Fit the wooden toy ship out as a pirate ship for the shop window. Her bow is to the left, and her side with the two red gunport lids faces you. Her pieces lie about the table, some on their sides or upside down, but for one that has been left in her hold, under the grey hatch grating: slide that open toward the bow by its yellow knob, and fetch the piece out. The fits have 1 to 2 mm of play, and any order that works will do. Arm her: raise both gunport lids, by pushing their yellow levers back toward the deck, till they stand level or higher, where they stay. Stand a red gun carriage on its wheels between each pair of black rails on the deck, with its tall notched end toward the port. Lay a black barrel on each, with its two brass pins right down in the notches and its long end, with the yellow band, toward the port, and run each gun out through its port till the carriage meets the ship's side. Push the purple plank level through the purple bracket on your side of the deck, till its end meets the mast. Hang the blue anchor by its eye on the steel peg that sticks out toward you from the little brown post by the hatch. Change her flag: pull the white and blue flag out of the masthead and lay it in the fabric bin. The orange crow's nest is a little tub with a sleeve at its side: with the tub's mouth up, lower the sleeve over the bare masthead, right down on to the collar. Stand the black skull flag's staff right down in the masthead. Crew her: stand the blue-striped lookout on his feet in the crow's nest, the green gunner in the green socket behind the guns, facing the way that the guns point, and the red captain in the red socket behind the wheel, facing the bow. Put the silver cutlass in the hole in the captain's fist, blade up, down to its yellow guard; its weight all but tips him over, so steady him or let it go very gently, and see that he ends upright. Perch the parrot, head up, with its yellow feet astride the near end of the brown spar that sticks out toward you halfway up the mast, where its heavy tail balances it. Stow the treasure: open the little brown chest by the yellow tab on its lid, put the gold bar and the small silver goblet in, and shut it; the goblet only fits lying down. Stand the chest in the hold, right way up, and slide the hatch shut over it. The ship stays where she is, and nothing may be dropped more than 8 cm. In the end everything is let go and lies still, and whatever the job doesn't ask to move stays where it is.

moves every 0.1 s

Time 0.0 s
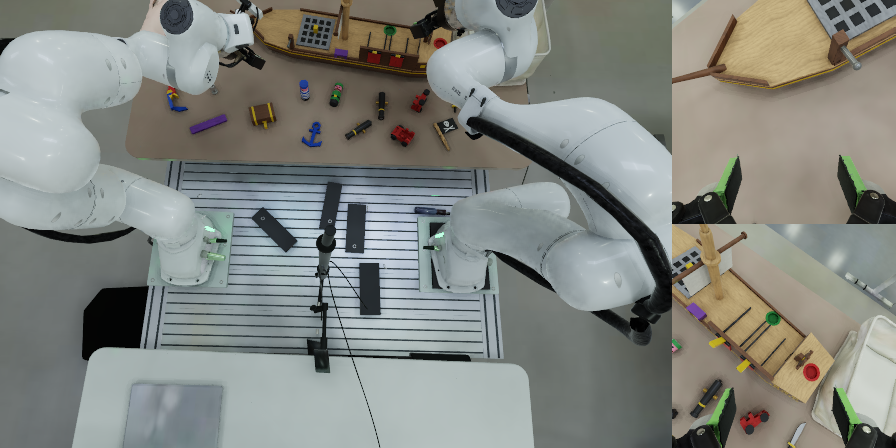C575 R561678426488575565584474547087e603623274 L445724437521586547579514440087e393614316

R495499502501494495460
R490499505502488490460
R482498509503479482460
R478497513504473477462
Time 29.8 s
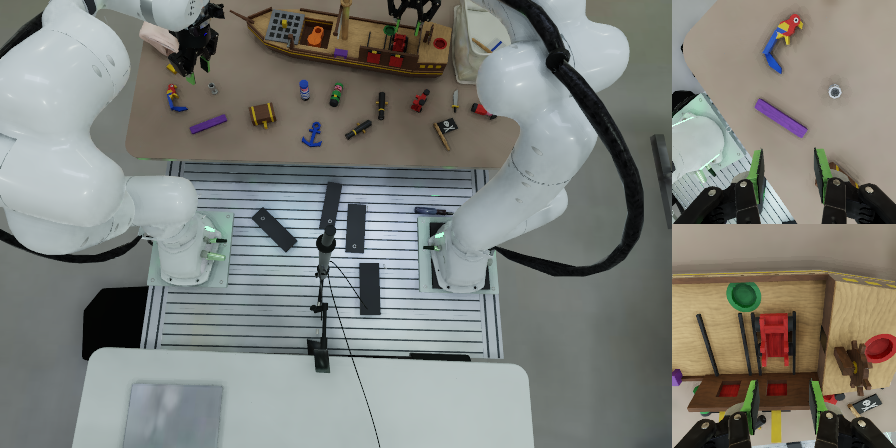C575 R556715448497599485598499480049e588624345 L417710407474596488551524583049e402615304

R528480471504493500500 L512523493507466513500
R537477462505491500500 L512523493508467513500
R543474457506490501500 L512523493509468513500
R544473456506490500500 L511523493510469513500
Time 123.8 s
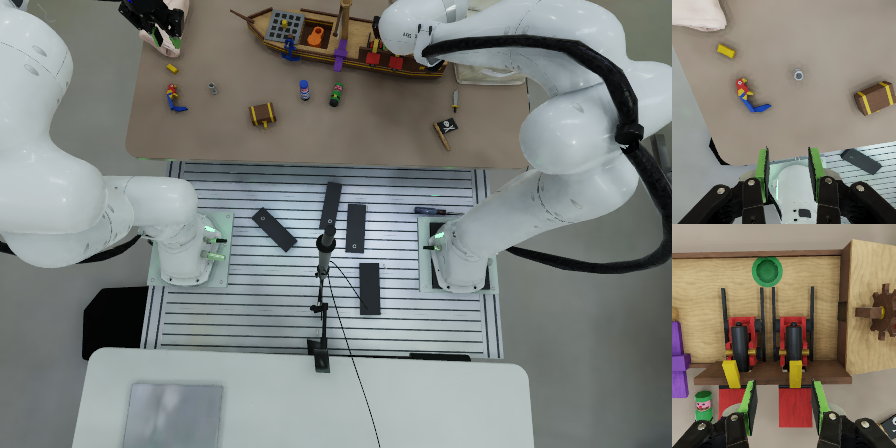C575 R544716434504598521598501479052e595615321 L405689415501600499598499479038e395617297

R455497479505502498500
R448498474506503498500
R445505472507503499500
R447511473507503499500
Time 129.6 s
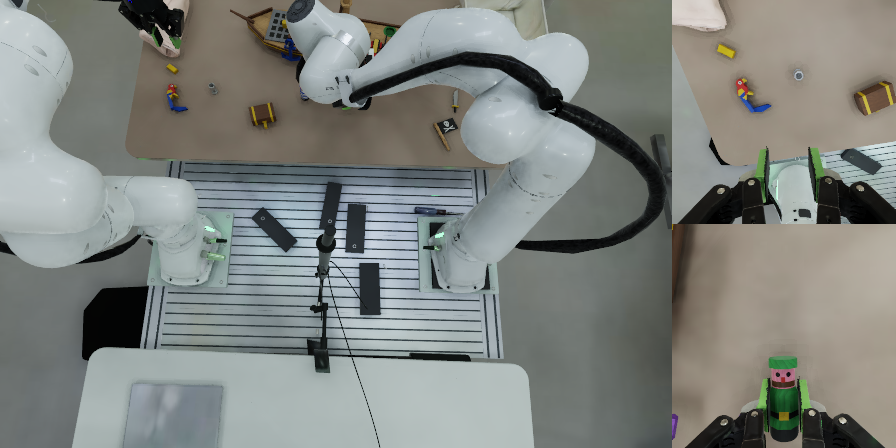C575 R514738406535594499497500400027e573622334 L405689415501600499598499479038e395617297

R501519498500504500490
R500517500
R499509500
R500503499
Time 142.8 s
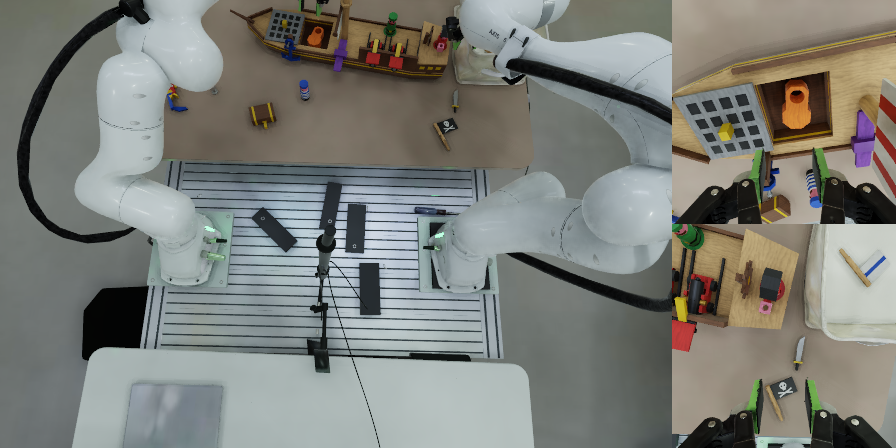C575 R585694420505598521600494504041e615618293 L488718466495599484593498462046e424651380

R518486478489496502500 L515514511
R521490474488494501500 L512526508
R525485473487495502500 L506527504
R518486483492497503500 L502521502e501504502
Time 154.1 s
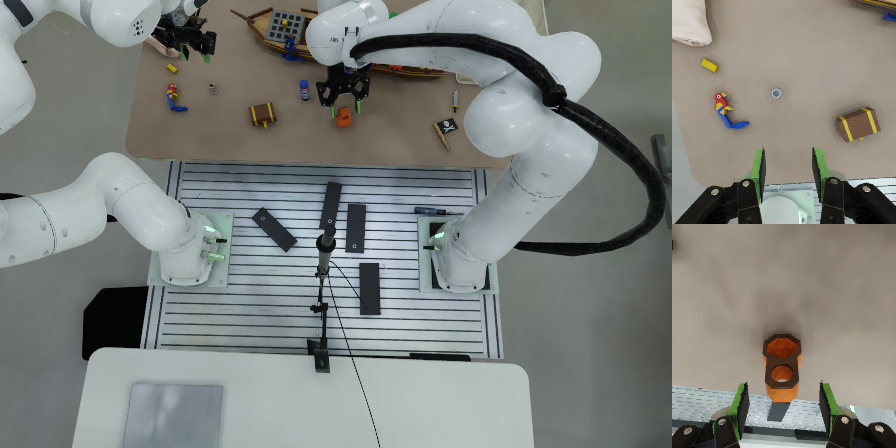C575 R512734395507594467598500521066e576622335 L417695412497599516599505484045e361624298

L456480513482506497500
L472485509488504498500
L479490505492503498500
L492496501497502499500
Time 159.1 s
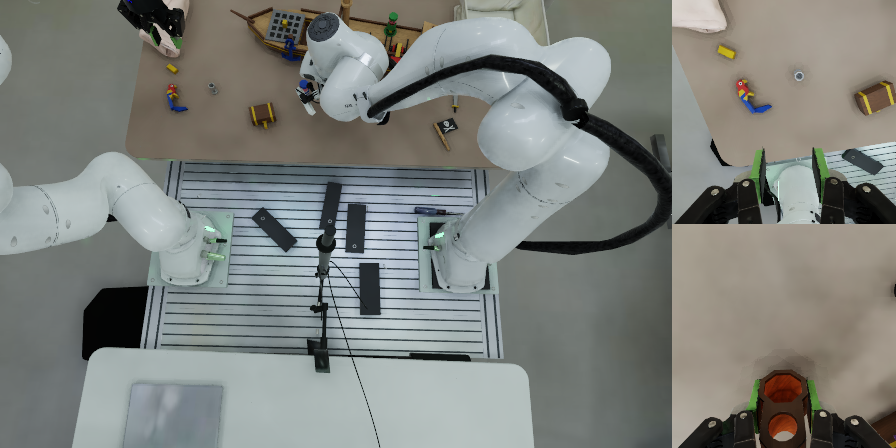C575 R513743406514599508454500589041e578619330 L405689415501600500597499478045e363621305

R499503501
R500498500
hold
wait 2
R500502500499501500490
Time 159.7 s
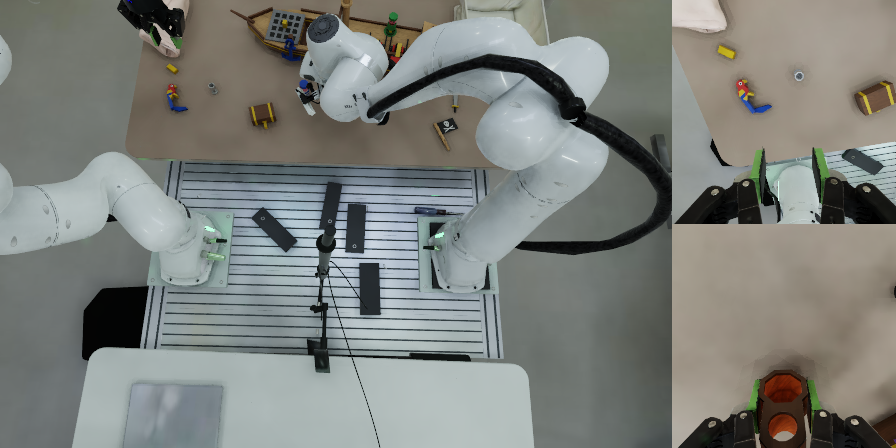C575 R512744406514599508454500589041e578620330 L405689415501600500597499478045e363621305

R500505500498501501490
R499507500
R499507501
R499504500
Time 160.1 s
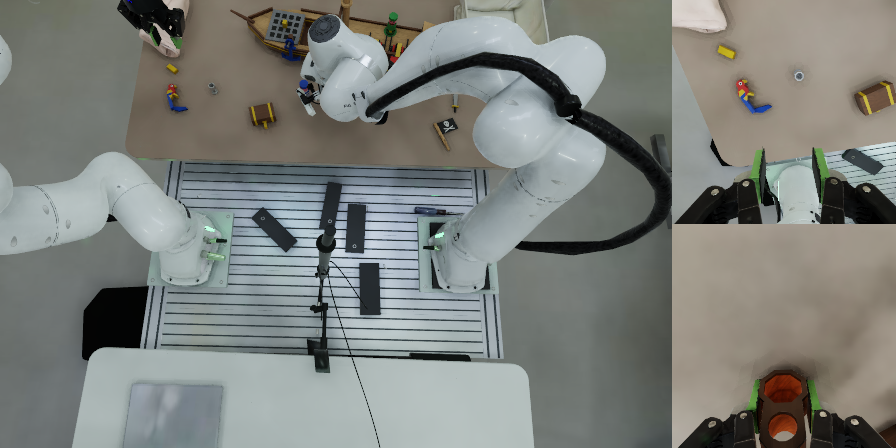C575 R513746406514599506455501589041e577620331 L405689415501600500597499478045e363621305

hold
hold
hold
R499500500500500500526
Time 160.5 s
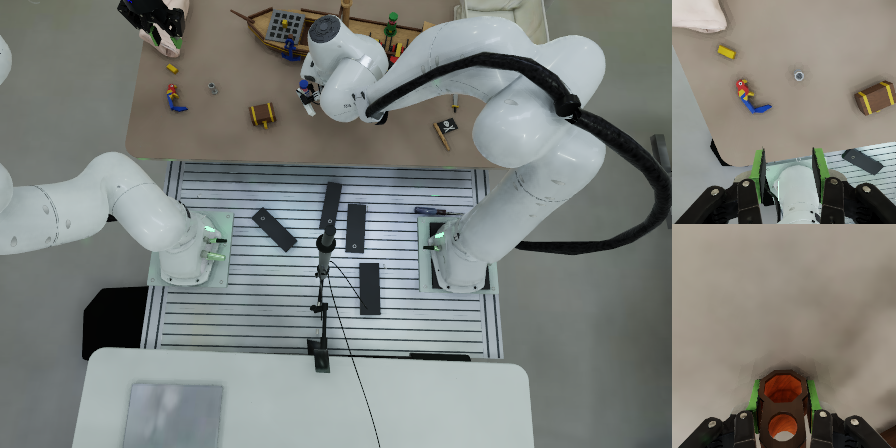C575 R512746406514599506455501589041e577620331 L405689415501600500597499478045e363621305

R500500500500500500526
R500500500500500500526
R500500500500500500518
R498488500500500500510
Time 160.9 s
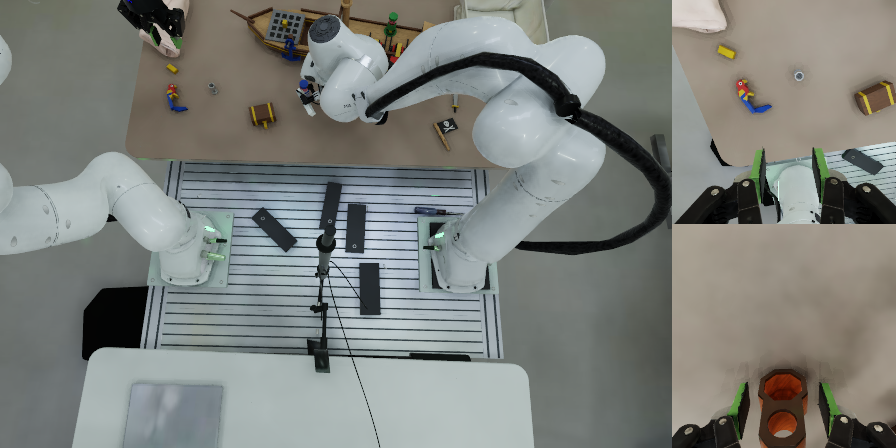C575 R512745407514599506455501589066e578620331 L405689415501600500597499478045e363621305

R497477499
R497466497501500498500
R497465495502500496500
R495469496505500491500
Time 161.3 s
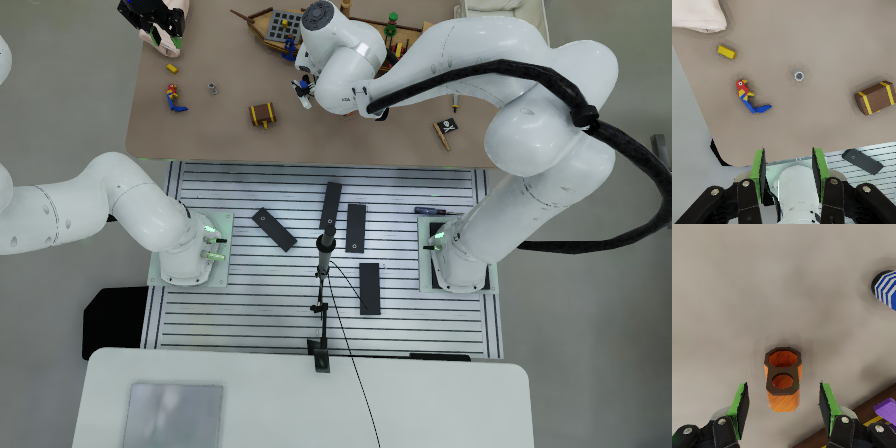C575 R511733405517598509455500589067e580619327 L405689415501600500597499478045e363621305

R494472497507499487500
R496489498506500489500
R499505501504500493500
R505517505502500497500
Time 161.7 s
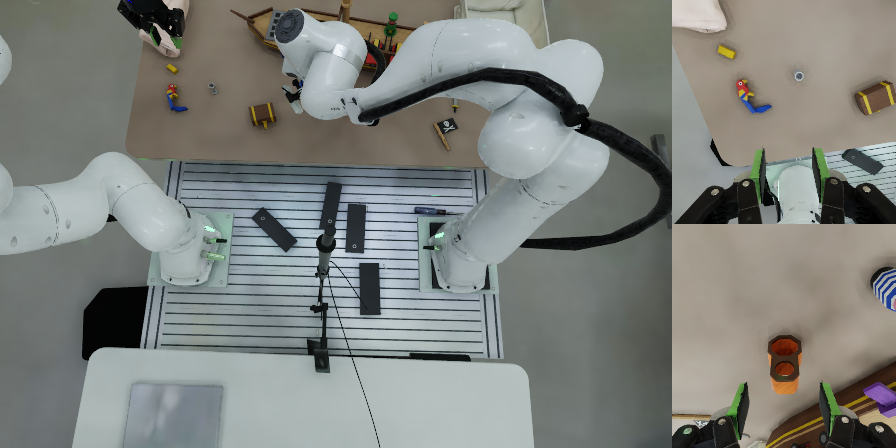C575 R509730405530594515454500589067e577619328 L405689415501600500597499478045e363621305

R504518503
R503510502
R501503502
R500498501
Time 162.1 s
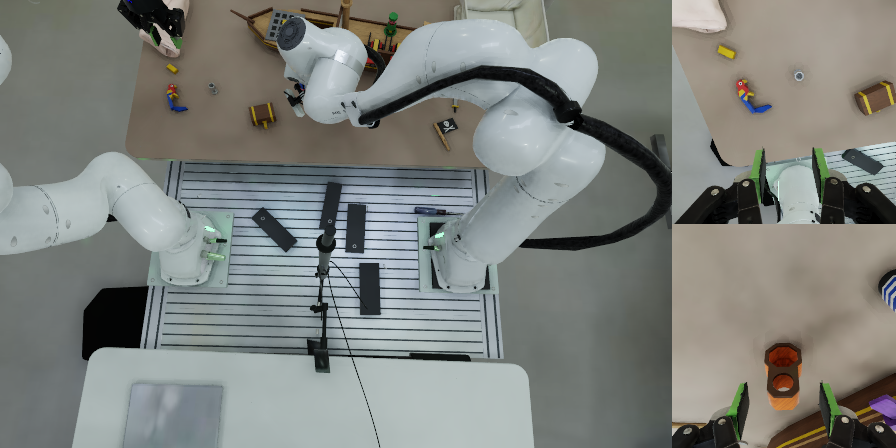C575 R510734405529594515454500589067e575620329 L405689415501600500597499478045e363621305

hold
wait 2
R502508501501501499500
R504516501502502498500
R504522502
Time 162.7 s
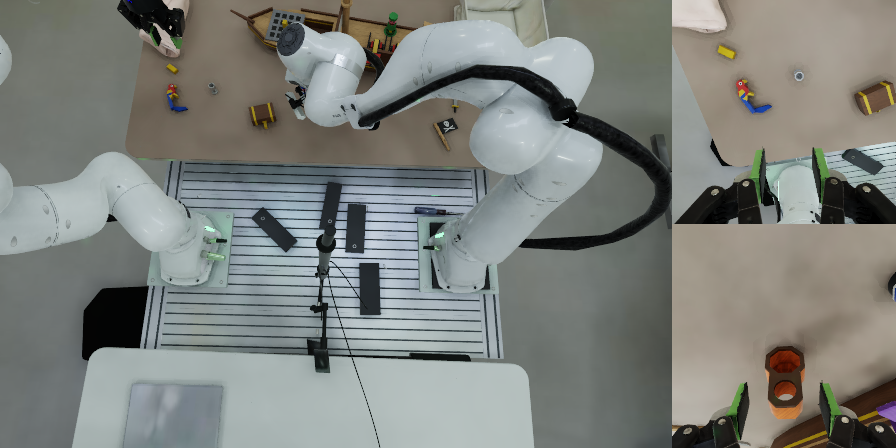C575 R511737405531594516456500590067e575621330 L405689415501600500597499478045e363621305

R503521503
R503516503
R504515503
R502511502
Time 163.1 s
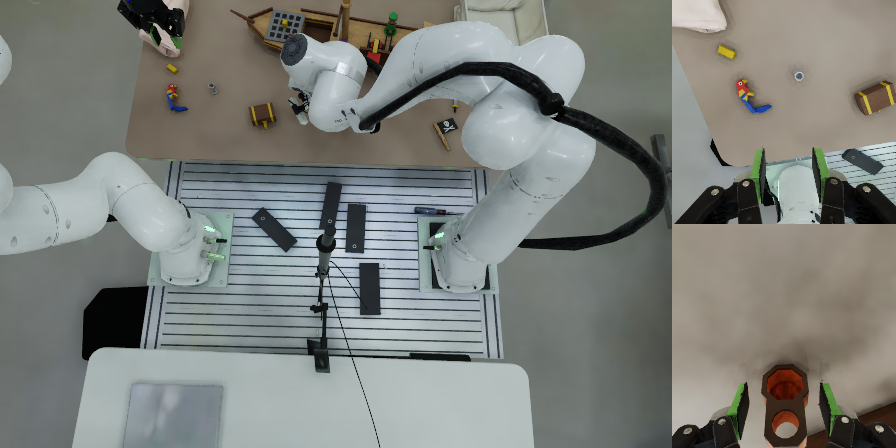C575 R512745406532593516456499590067e572622332 L405689415501600500597499478045e363621305

R502507502
R501503502
R500502501
hold
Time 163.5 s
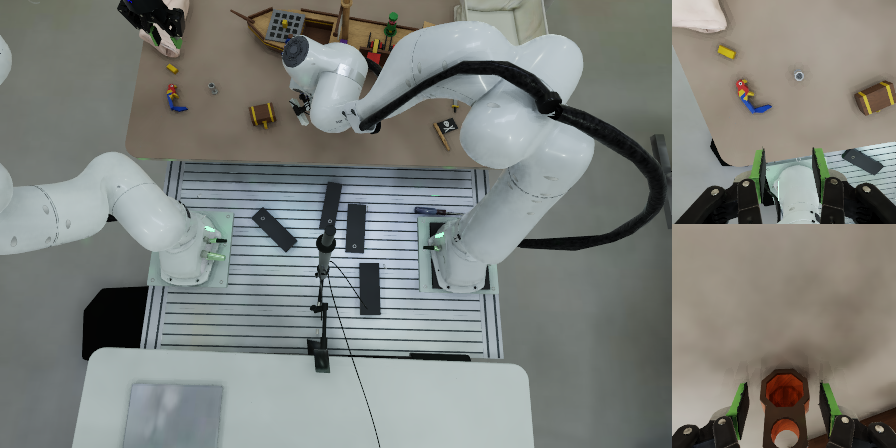C575 R513746406532593516456499590067e572622333 L405689415501600500597499478045e363621305

hold
hold
R500500501500500500460
R500500501500500500460
R500500501500500500460
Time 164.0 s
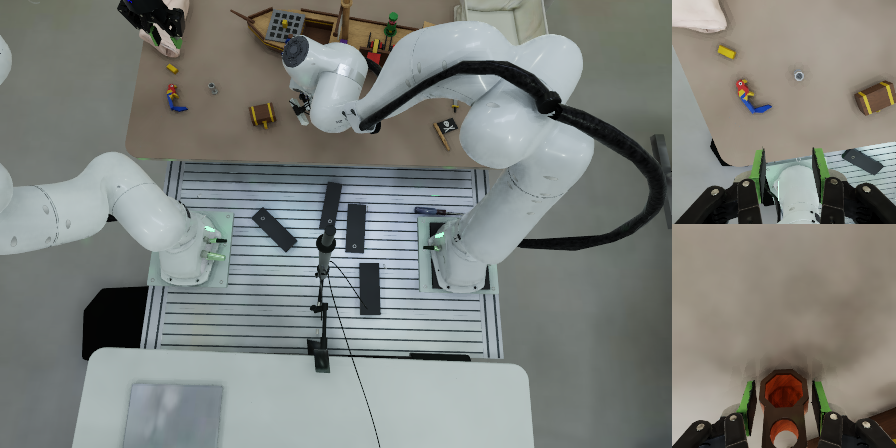C575 R513746406532593517456499590049e572622333 L405689415501600500597499478045e363621305

R500500500500500500460
R500500500500500500460
R500500500500500500460
R500488500500500500460
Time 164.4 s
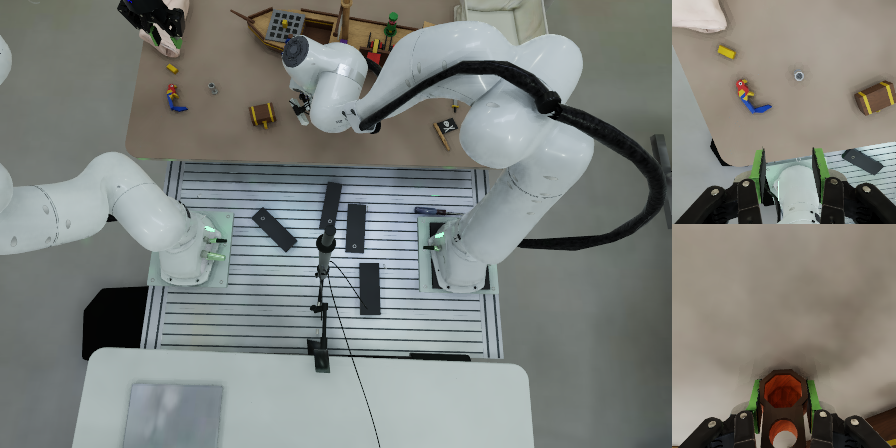C575 R513745407532593517456499590041e573622332 L405689415501600500597499478045e363621305

R500476501500500501460
R499460507497500507490
R498454512494501512490
R497446521492501518490
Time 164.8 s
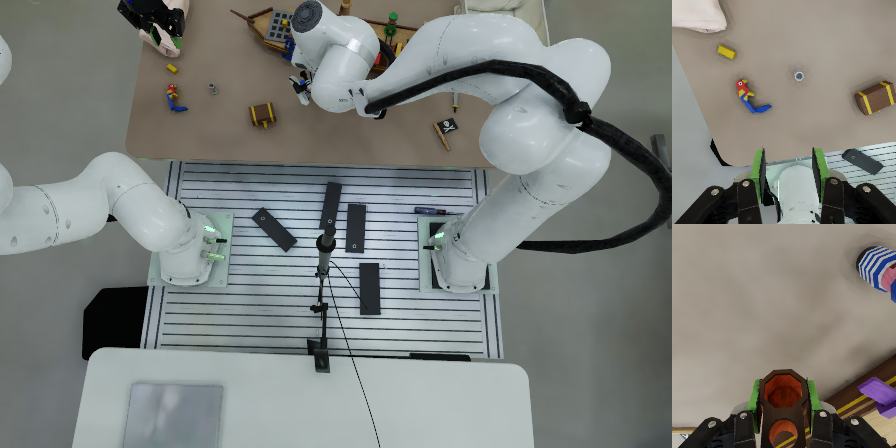C575 R512729411520597513457497590041e580619328 L405689415501600500597499478045e363621305

R494442523491501522490
R492447522491501524490
R494456521490501524490
R492471517490501524490
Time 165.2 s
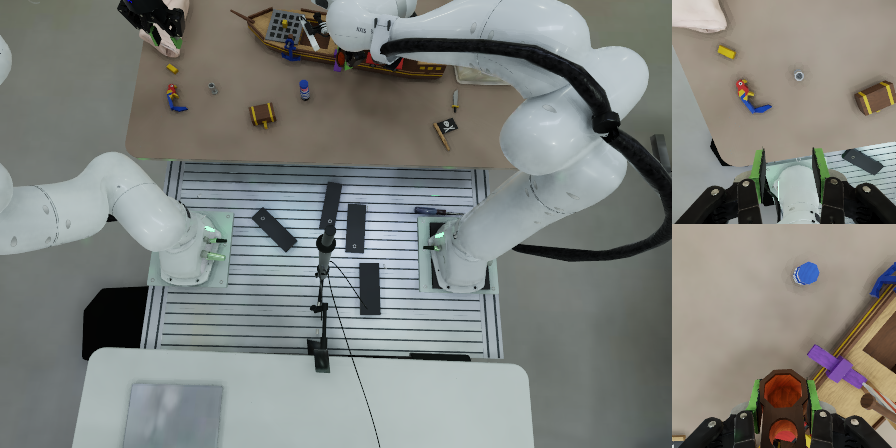C575 R509708421486599501461494592041e587617326 L405689415501600500597499478045e363621305

R491476517490501524490
R492481515490501524490
R491483516489501524490
R492483517489501524490
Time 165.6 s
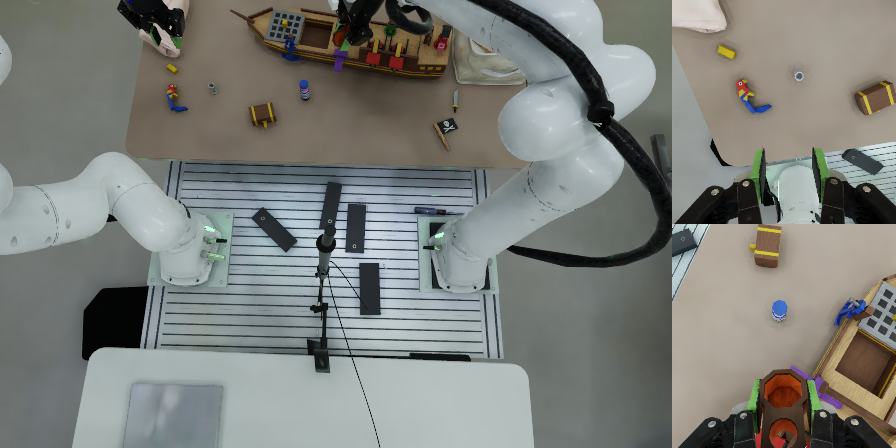C575 R507701428457590490465494594041e588617329 L405689415501600500597499478045e363621305

R492482518490500524490
R491478522490500524490
R491475527489501524490
R492471537489500524490
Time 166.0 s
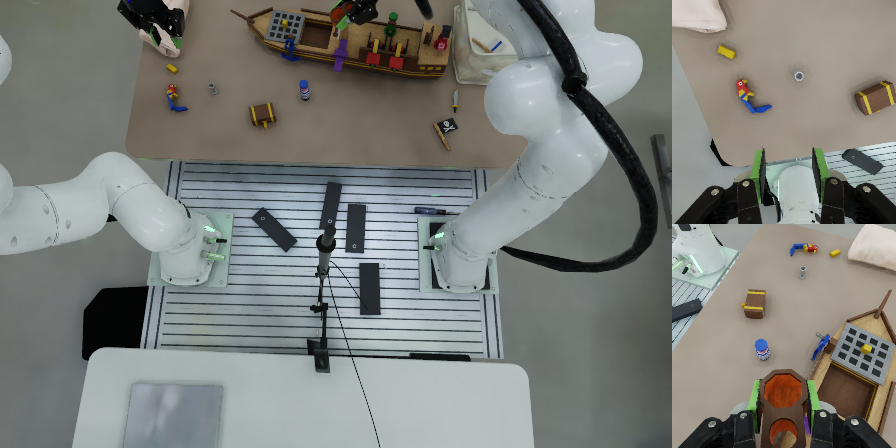C575 R505691439426564478469497595041e587622341 L405689415501600500597499478045e363621305

R492468542490500524490
R493470540491500520490
R495474535493500517490
R495486523495499512490
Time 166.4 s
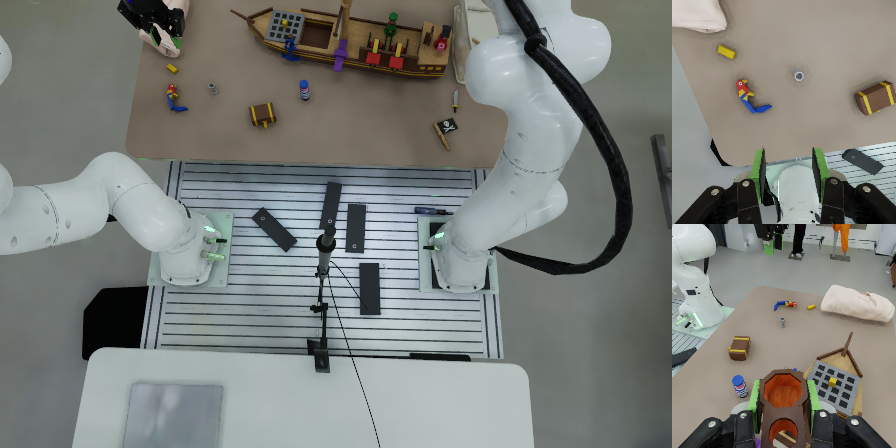C575 R503682455412539473470500595041e585630356 L405689415501600500597499478045e363621305

R496497515497499508490
R497509506499500503490
R498511502
R499507499
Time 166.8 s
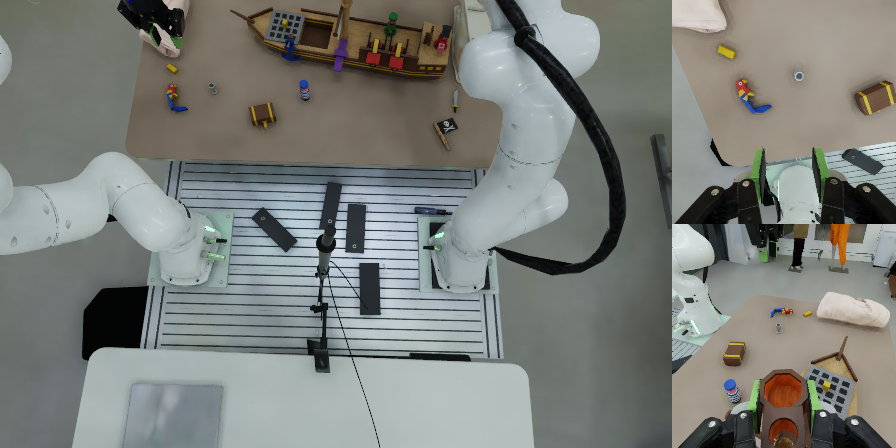C575 R503685458410534472470501595041e584634361 L405689415501600500597499478045e363621305

R499502498
R499497499
R499497499
R499498500
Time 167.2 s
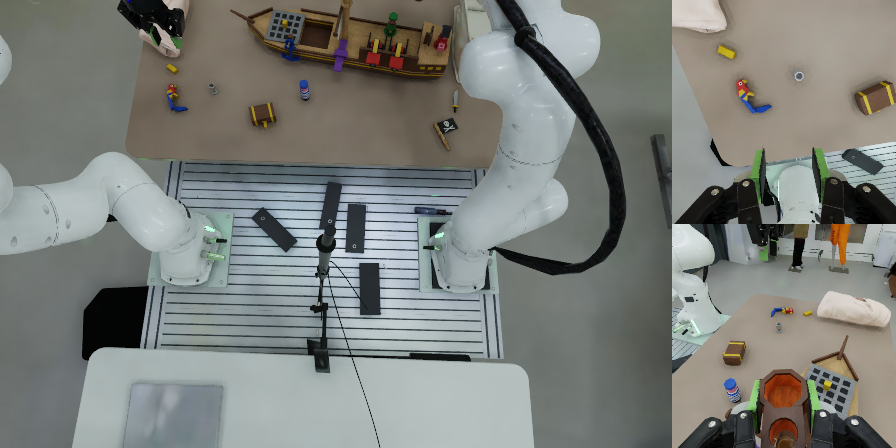C575 R503685457410534472470500595041e584634361 L405689415501600500597499478045e363621305

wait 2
R499501499499500497490
R499504499499499494490
R499506500500499495490
R500507501
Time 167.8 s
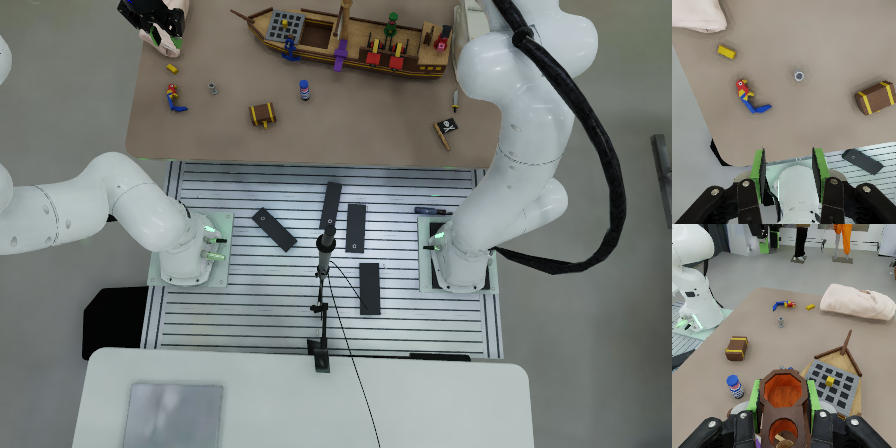C575 R502686457412539471470503595041e583634361 L405689415501600500597499478045e363621305

R502509501
R501507500
R500506500
R499508500
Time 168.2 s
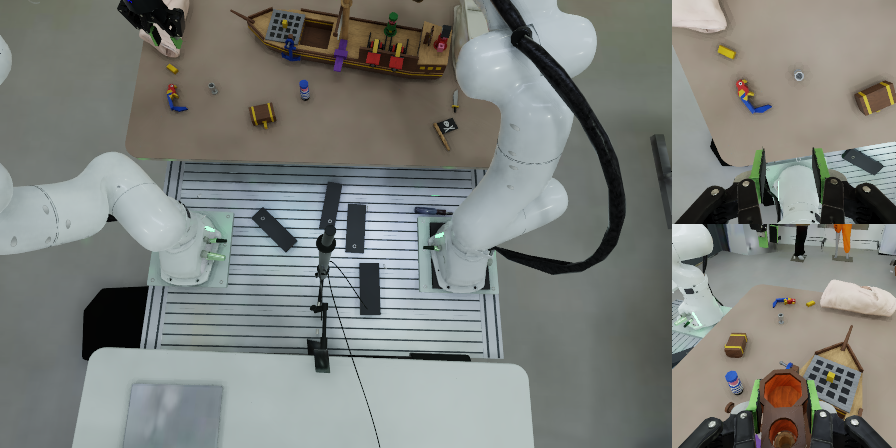C575 R502689457413539471470503595041e583635362 L405689415501600500597499478045e363621305

R499513500
R499515500
R499515500
R499512500
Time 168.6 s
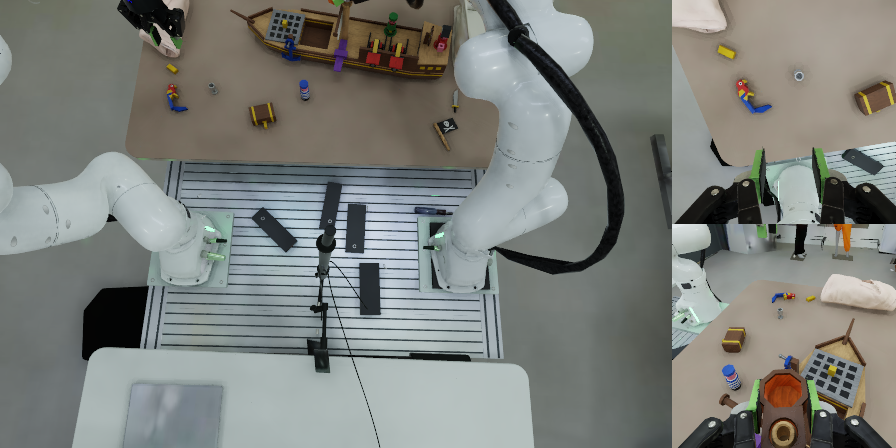C575 R503695457413539471470503595041e583636363 L405689415501600500597499478045e363621305

R499509499
R499505499
R499505499
R499506499
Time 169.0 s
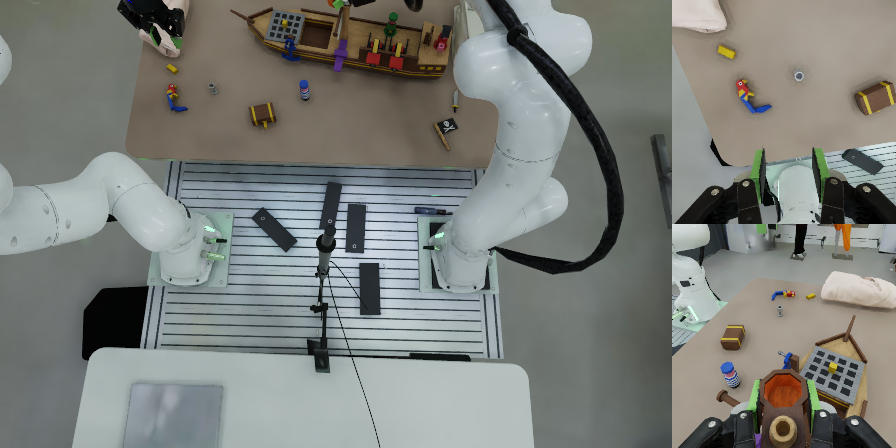C575 R503697457412539471470503595041e583636363 L405689415501600500597499478045e363621305

R499509499
R499508499
R499505499
R499502499
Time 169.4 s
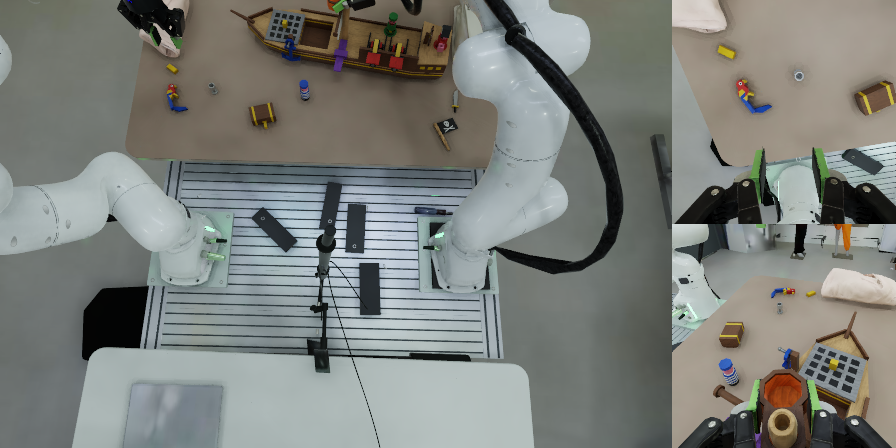C575 R503700457413539471470503595041e582637364 L405689415501600500597499478045e363621305

hold
hold
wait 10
R499501500500500499516
R499500500500500499516
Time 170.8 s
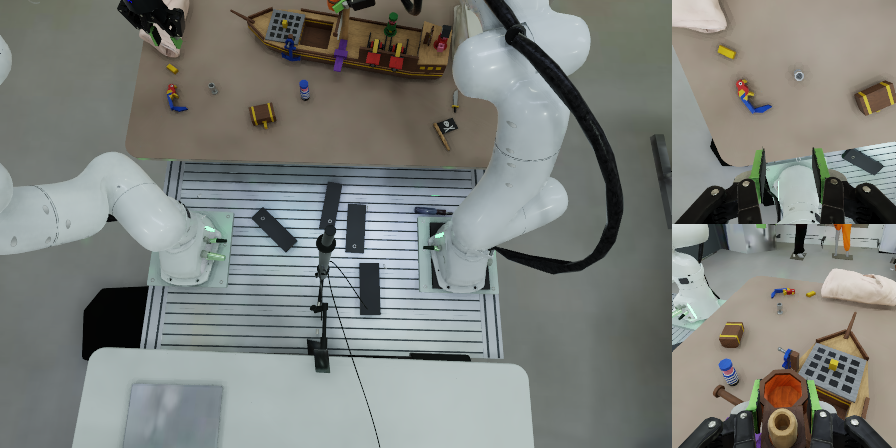C575 R502700457412539471470503595044e583637364 L405689415501600500597499478045e363621305

R499500500500500499516
R501500501500500500509
R512491505
R519483507
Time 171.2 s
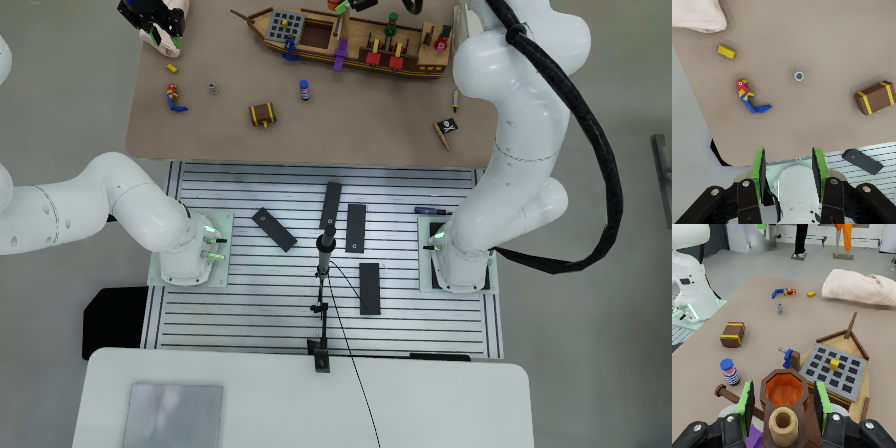C575 R503699457412539471469503595057e583637364 L405689415501600500597499478045e363621305

R520473506
R516469502
R503471493500501497500
R495475487500501495500
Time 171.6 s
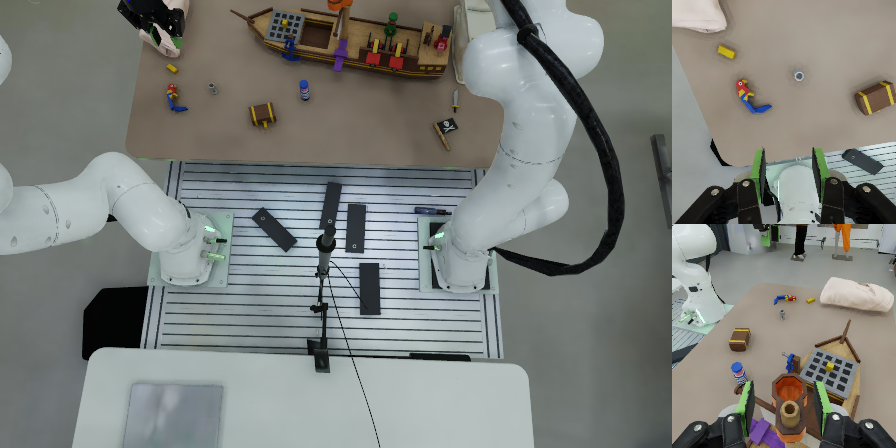C575 R509688458413539471470503595056e586634362 L405689415501600500597499478045e363621305

R486487476502502488500
R483498471503504482500
R479504464505506477500
R478506461506506476500
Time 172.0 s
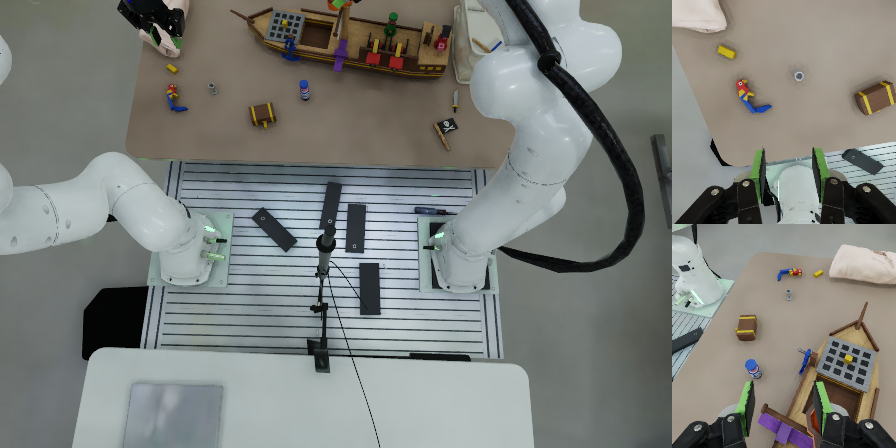C575 R501685444426563478476506597056e584624346 L405689415501600500597499478045e363621305

R479519460506507476500
R479531461506507477500
R481548465506507479500
R483553469506507482500
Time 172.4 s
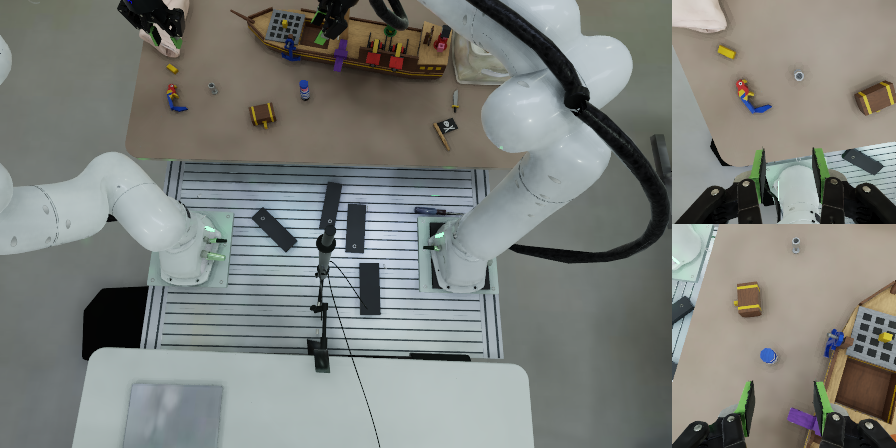C575 R491699428448585489487505599056e583619334 L405689415501600500597499478045e363621305

R487557473506506484500
R487555475505505486500
R488548482504504490500
R490543490503503494500
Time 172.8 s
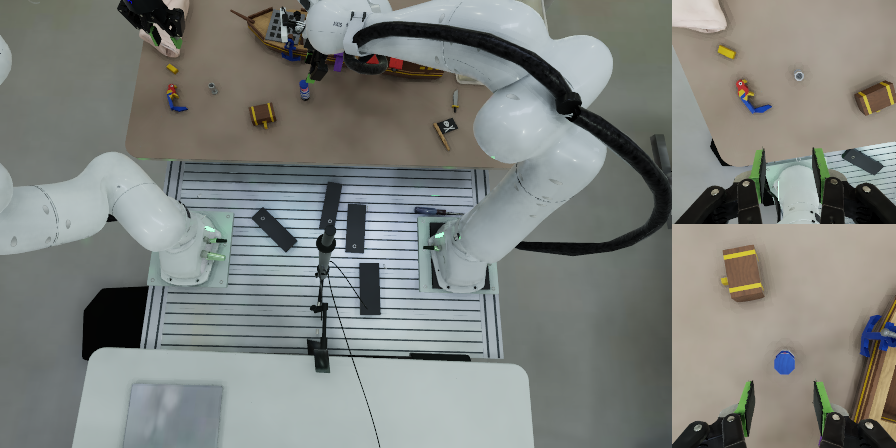C575 R486719419463593496493501600056e579620332 L405689415501600500597499478045e363621305

R495530498502502497500
R496520500
R498507502
R500502501
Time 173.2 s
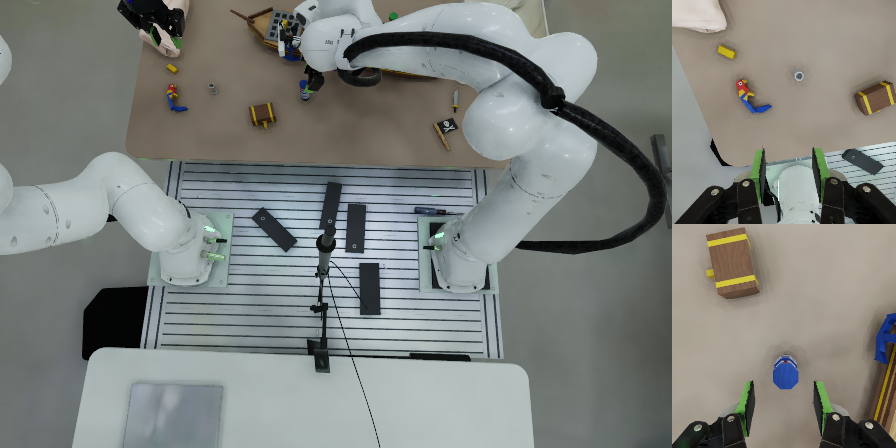C575 R484729418466594498495500600056e575622335 L405689415501600500597499478045e363621305

R500498501
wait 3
R498507500
R496516500
R494522501
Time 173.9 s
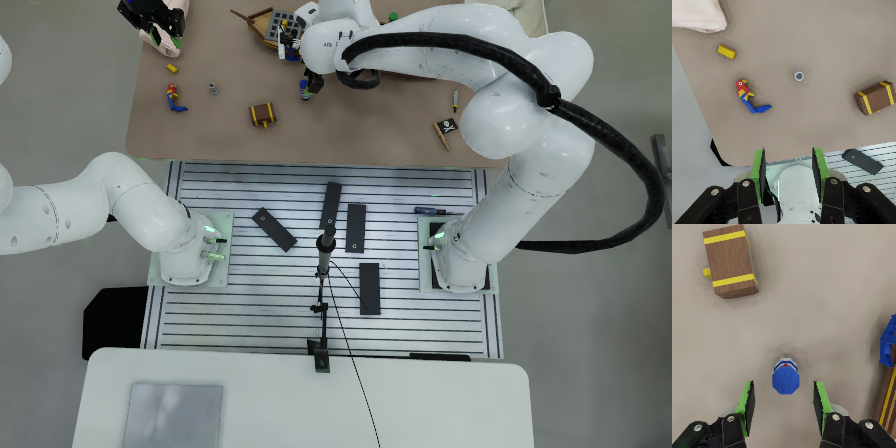C575 R484733418465594498495500600056e574623336 L405689415501600500597499478045e363621305

R493521501
R495515500
R495513500
R496510501
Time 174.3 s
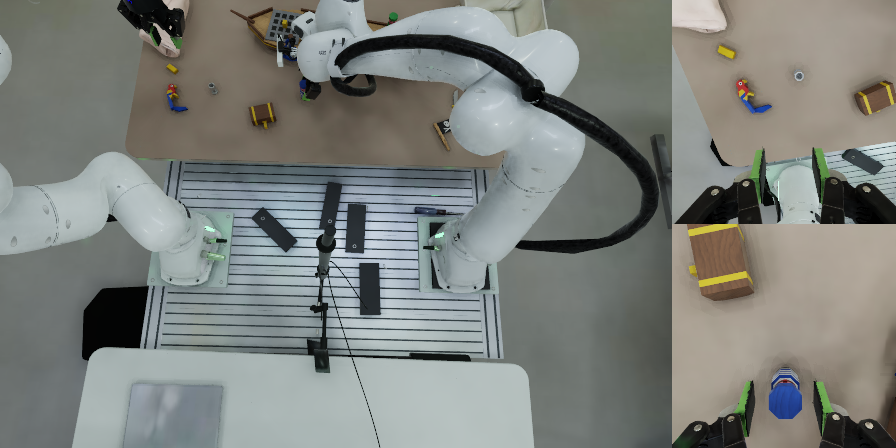C575 R482740418465594498495500600056e571625338 L405689415501600500597499478045e363621305

R497508501
R498503501
hold
hold
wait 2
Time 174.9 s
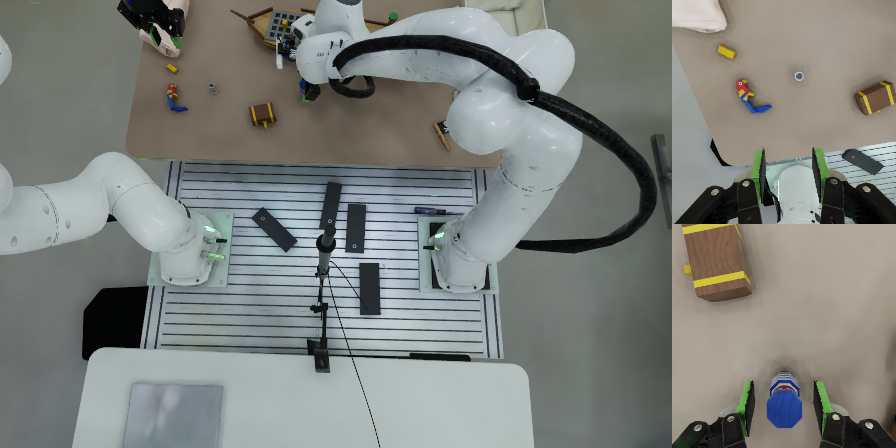C575 R481741418465594498495500600056e570625339 L405689415501600500597499478045e363621305

R500500500500500500460
R500501500500500500460
R500500500500500500460
R500500500500500500460
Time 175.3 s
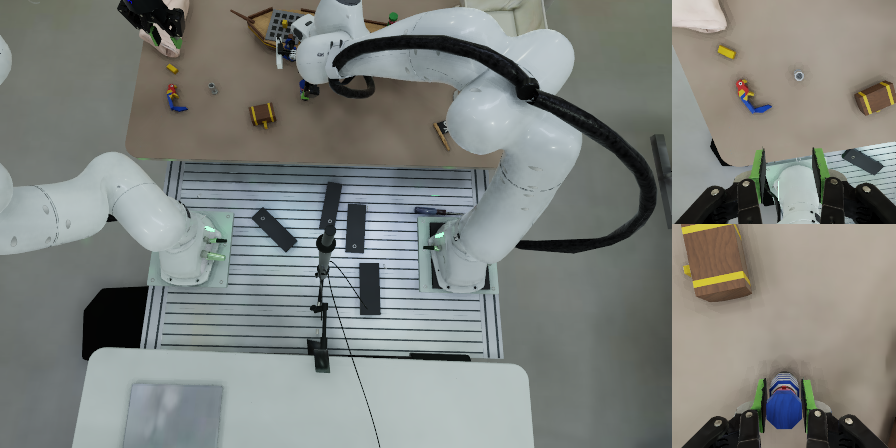C575 R481741418465594498495500600030e570625339 L405689415501600500597499478045e363621305

R500500500500500500467
R500500500500500500474
R500489500500500500474
R500478500500500500474
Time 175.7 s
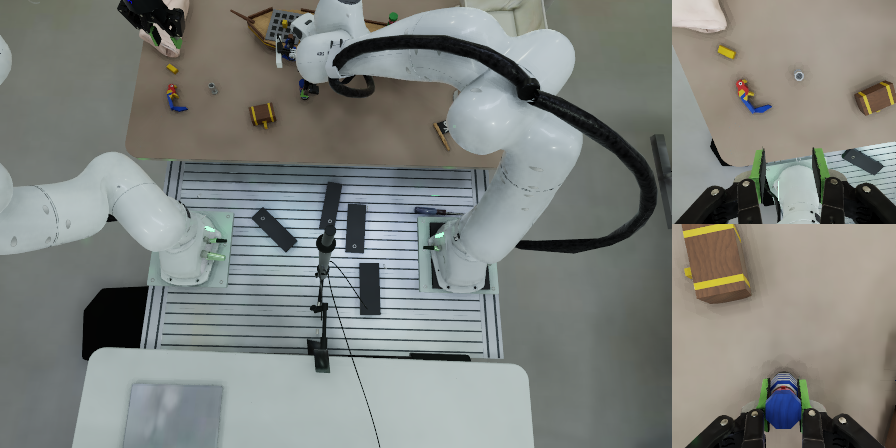C575 R481739419465594499495500600026e571625338 L405689415501600500597499478045e363621305

R505461506500499499490
R510455512500498498490
R513447520500496498490
R514444522500496498490
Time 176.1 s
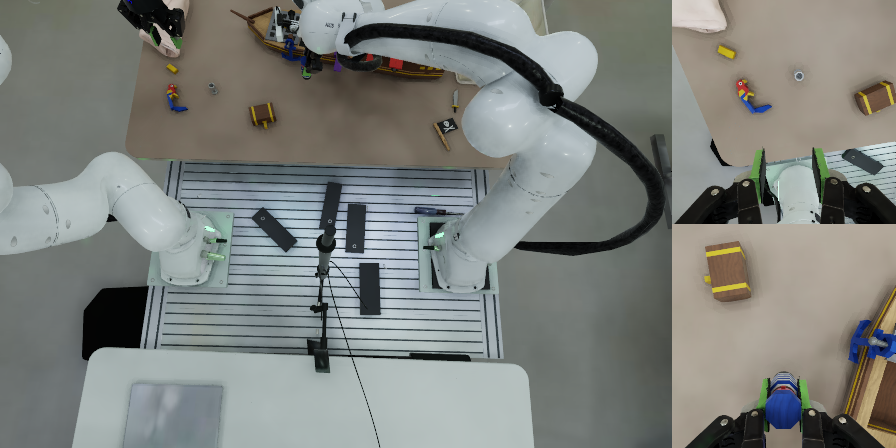C575 R484719424466594498491499600026e576622336 L405689415501600500597499478045e363621305

R515442525500495498490
R516443525500495498490
R518449532500494497490
R521454538500492497490
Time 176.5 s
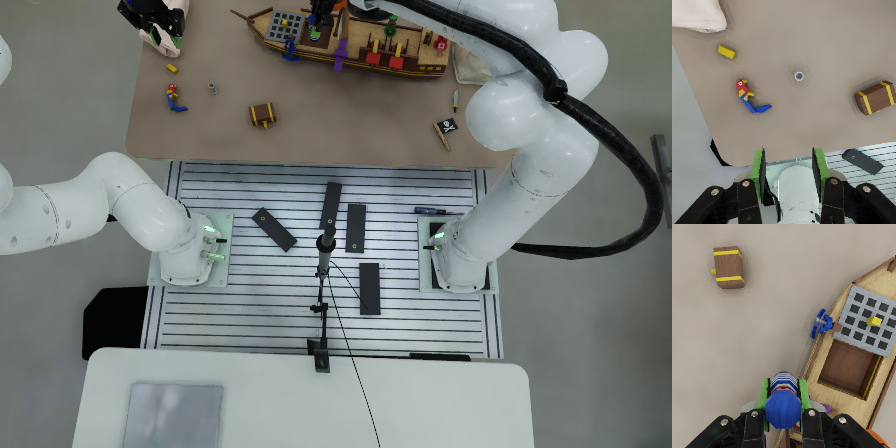C575 R491696436468595496482498598026e577623339 L405689415501600500597499478045e363621305

R524464545500491497490
R525470547500491497490
R520476539500493498490
R516478531500494498490
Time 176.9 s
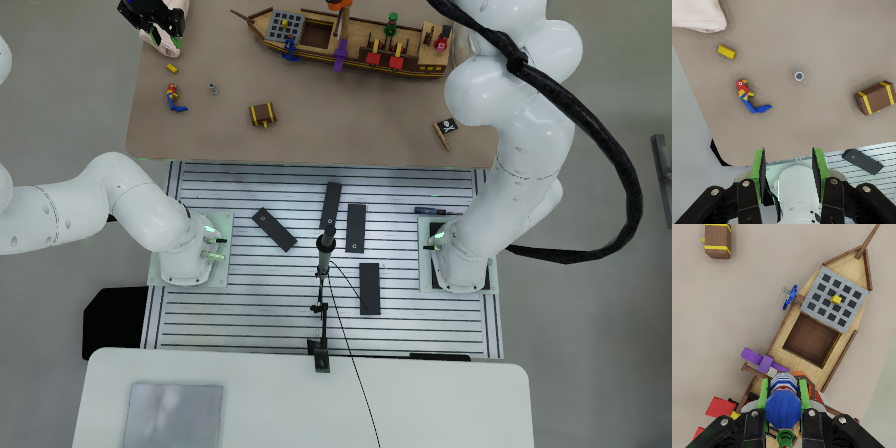C575 R500685452471596493472498596026e574629350 L405689415501600500597499478045e363621305

R510490517500497499490
R507500510
R502512504
R501514502
